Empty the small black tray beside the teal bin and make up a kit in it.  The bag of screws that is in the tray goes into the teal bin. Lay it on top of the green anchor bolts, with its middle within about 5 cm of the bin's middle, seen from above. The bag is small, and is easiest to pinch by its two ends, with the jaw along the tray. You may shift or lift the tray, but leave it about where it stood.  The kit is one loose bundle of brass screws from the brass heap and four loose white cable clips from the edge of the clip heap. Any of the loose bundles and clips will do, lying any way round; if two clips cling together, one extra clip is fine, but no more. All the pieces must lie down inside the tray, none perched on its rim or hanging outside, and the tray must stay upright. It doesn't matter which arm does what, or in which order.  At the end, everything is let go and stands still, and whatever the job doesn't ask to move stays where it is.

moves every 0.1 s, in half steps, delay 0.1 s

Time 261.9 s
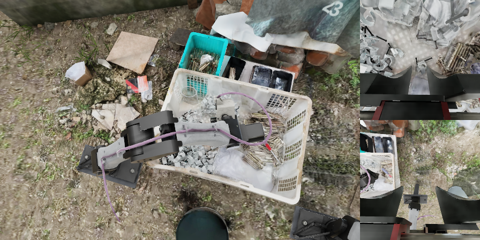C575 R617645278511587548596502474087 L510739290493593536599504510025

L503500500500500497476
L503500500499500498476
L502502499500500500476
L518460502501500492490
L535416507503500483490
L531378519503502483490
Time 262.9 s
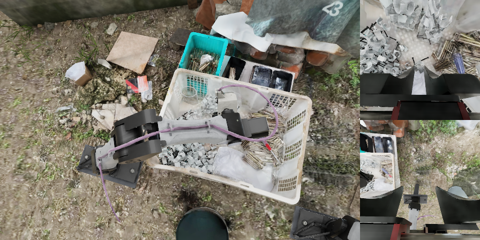C575 R617645278511587548596502474087 L512722292495593537600503507025

L521368559505544489490
L529364563504552485490
L531374564505558484490
L529388563508560487490
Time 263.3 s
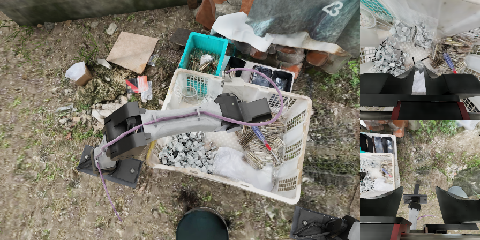C575 R617645278511587548596502474087 L513708301503592539599502486025

L524398564507562490490
L527398564509564489490
L525416566506564491490
L524432567505564494490
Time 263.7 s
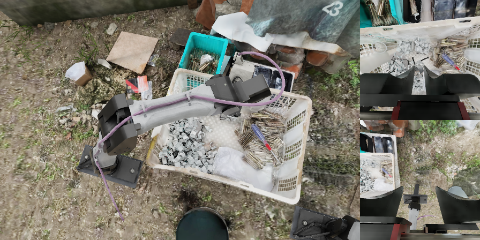C575 R617645278511587548596502474087 L514701311512592538591504459025

L525440568505564494490
L526450567505564494490
L524460564504566495490
L520468562502566499490
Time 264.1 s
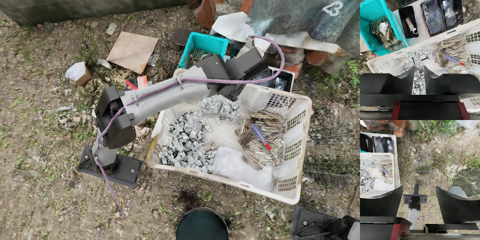C575 R617645278511587548596502474087 L515695322523591535576506436025

L520472562502566496490
L521472564504566495490
L521476564503566493490
L524480564503566493490
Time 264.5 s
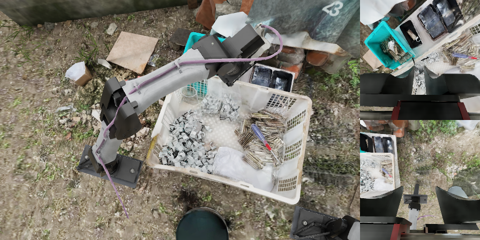C575 R617645278511587548596502474087 L516693333530591528555508417025

L525490561504566492490
L525498561506566491490
L524508557507566493490
L525516558507564493490
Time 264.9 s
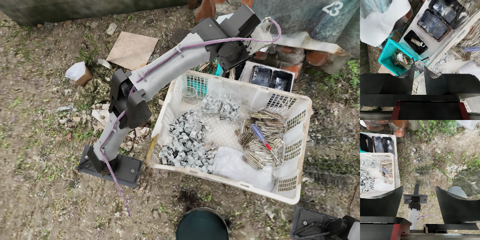C575 R617645278511587548596502474087 L516696344535591520529509405025

L525530556509564491490
L526540553510562490490
L521524536507548490490
L525528531507540490490
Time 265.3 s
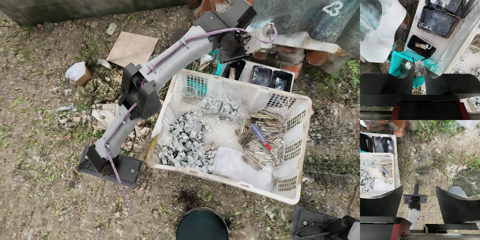C575 R617645278511587548596502474087 L517707351537592512503511401025

L529534526507536490490
L528550529507534490490
L522542524506526491490
L522548516505520494490
